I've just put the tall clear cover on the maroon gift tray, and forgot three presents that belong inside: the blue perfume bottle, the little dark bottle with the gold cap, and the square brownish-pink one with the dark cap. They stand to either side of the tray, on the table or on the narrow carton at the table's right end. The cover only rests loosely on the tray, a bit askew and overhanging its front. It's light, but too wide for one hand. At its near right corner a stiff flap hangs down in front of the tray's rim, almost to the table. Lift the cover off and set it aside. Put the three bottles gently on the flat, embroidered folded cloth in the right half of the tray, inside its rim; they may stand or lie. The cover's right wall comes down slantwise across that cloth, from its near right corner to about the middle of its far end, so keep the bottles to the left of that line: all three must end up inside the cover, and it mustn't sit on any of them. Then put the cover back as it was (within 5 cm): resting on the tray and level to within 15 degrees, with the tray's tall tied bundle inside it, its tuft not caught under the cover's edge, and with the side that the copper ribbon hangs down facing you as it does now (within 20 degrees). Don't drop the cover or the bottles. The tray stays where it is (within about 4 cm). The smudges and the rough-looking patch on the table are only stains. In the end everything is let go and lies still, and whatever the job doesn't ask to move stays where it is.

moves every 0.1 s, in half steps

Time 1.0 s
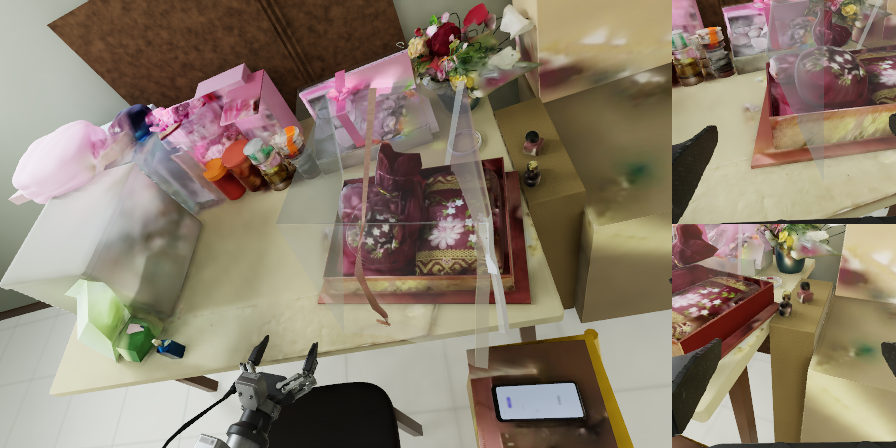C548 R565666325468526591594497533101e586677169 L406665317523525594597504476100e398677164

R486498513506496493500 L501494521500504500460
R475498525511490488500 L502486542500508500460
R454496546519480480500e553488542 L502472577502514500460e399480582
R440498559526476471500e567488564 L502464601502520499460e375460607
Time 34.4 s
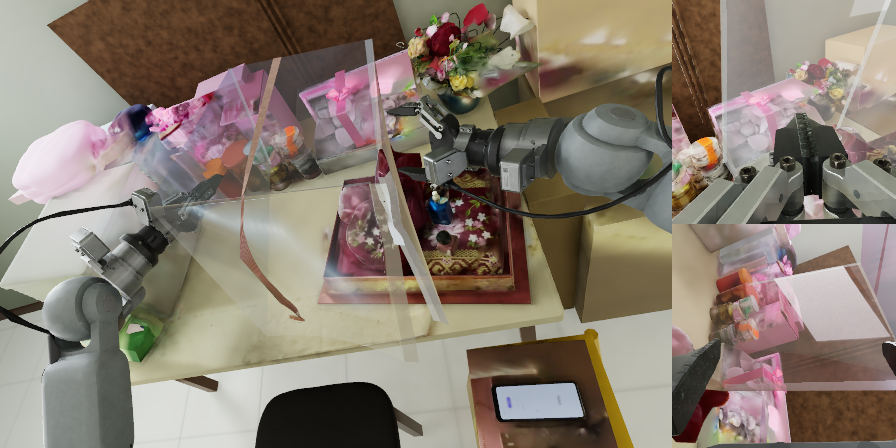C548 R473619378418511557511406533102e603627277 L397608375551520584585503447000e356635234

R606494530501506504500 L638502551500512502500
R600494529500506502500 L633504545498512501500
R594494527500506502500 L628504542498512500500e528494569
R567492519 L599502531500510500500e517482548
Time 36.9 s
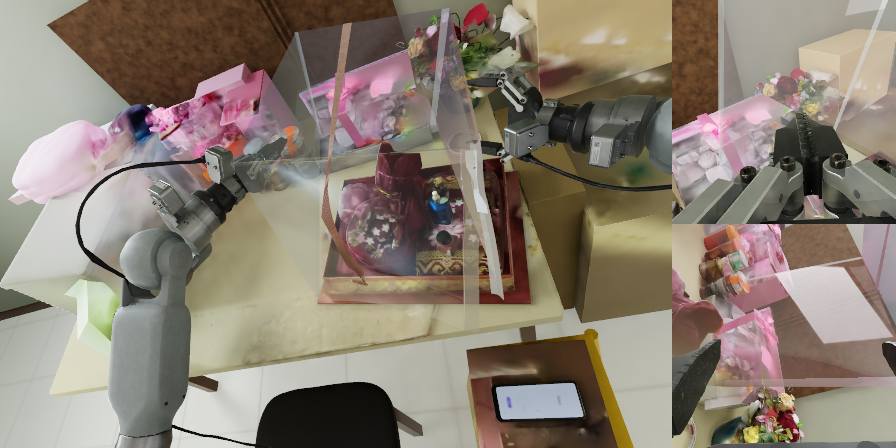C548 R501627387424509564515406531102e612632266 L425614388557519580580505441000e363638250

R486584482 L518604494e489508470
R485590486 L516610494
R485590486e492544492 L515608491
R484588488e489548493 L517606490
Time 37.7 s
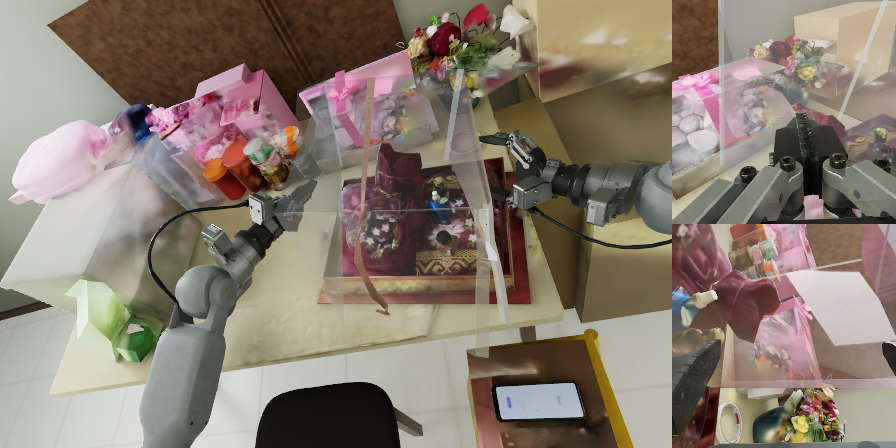C548 R501656386424510564515406531102e611643262 L425643387558520579580505440000e361643243

R482516489 L514532493
R483516487 L514532493
R482508489 L514524493
R482498489 L514514493
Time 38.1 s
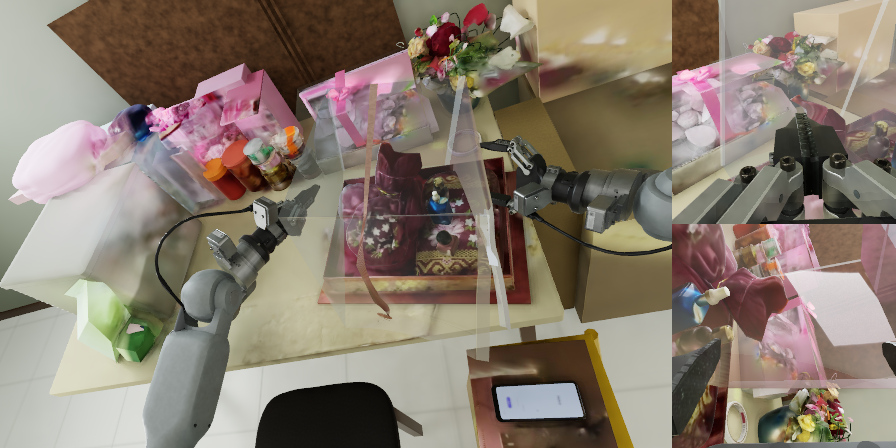C548 R501659385424509564515406531102e610644262 L425646387558519579580505440000e361644242

R484494490 L514512493
R484494490 L514512493
R484494490 L514512493
R484494490 L514512493
R484494490 L514512493
R484494490 L514512493
R484494490 L514512493
R484494490 L514512493
R484494490 L514512493
R484494490 L514512493
R484494490 L514512493
R492496490 L505510495
R500496490 L497508495
R525498490 L480506497
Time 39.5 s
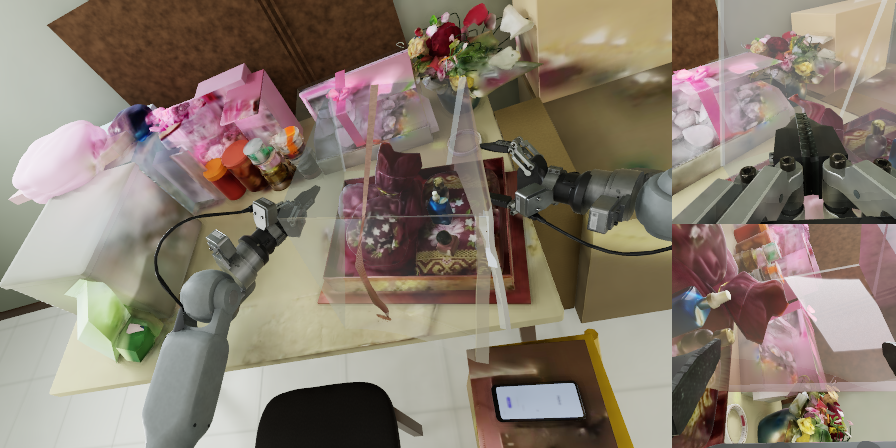C548 R501658384422509562515406531102e612643261 L425647386559520578579504439000e361644242

R548502491500500500500 L465502502
R583504479500516500500 L428492501500498502540
R604500462500526500500 L403484492501498502540
R580498450500522500500 L393478475501496502540
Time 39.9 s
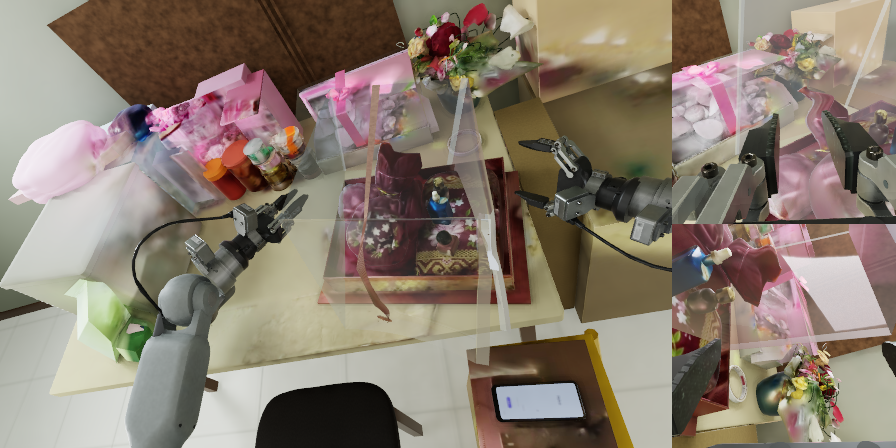C548 R519659380431509572518406529102e619639250 L413645384561520577578504437033e359641239

R550494455500516502500e531484433 L400478461500496500533
R517496471500508502500e513498464 L424484465500496500520
R503498488 L444494476500496502511e489492468
R497496497 L472500487e498502485
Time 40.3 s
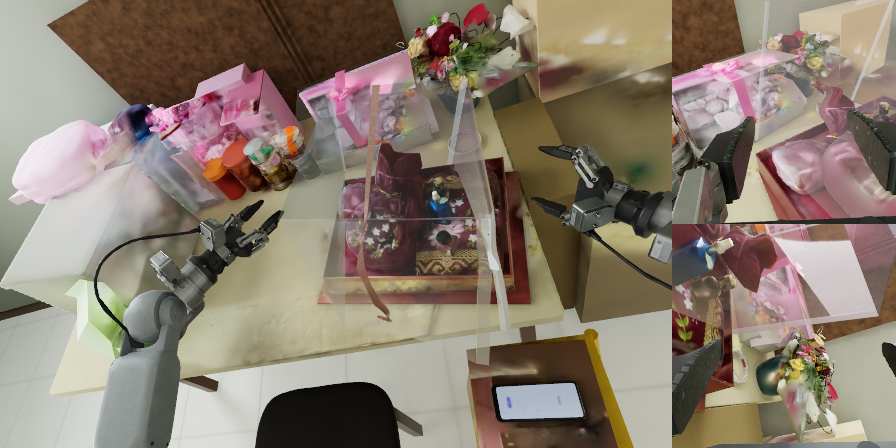C548 R523659375435509575520406529102e623638242 L401642378560520577578504438059e356637232

R500496502 L484500496
L492502500
L494502500
L494502500
L494502500
L494502500
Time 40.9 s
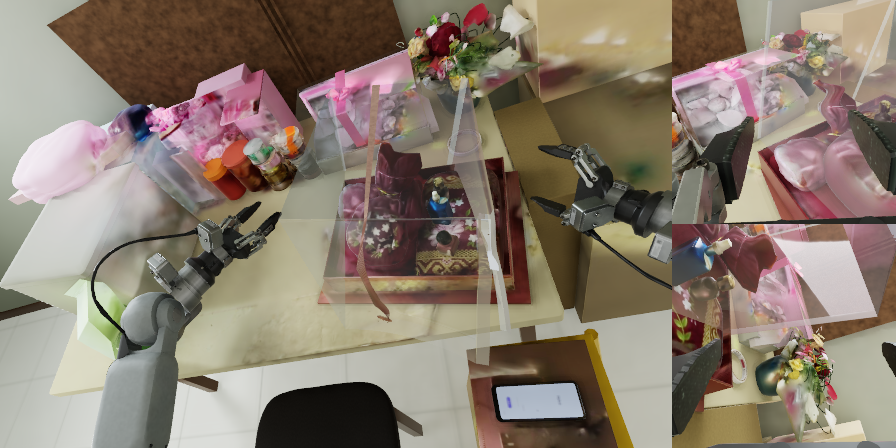C548 R523658375435509575520406528102e622638242 L400642377560520578579504439059e355637231

L496502501
hold
hold
hold
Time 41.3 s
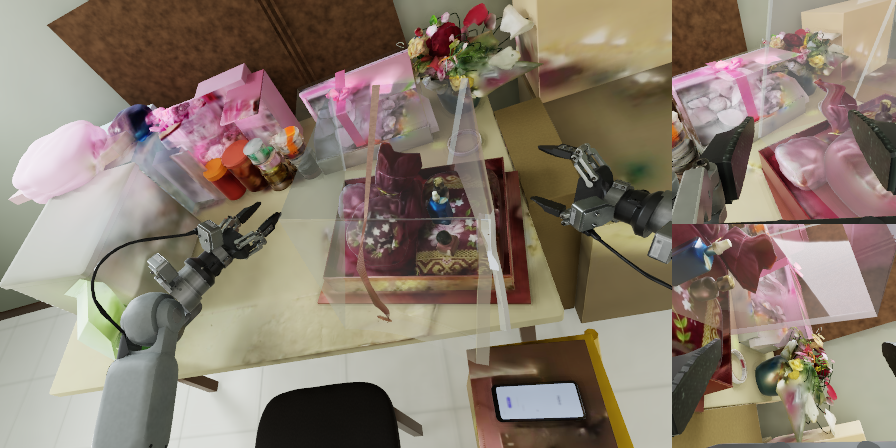C548 R523658375435509575520406528102e622638242 L399642377559520578579504439059e355637231

hold
hold
hold
hold
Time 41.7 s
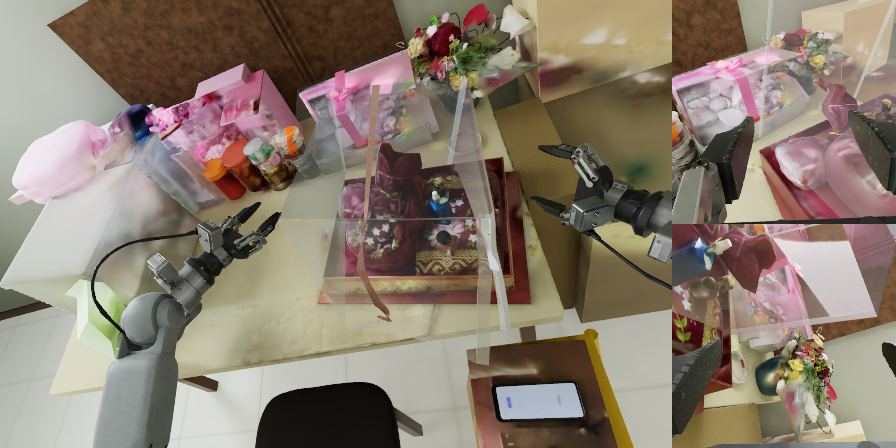C548 R523658375435509575520406528102e622638242 L399642377559520578579504439059e355637231

hold
hold
hold
hold
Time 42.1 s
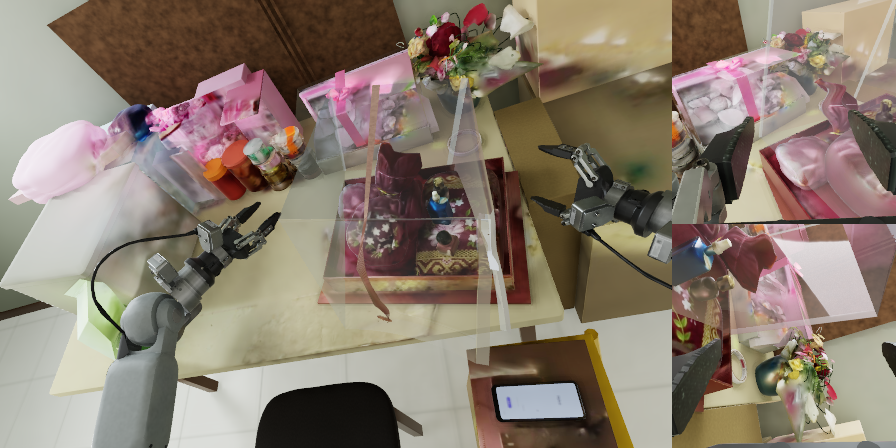C548 R523658375435509575520406528102e622638242 L399642378559520578579504439059e355637231

done
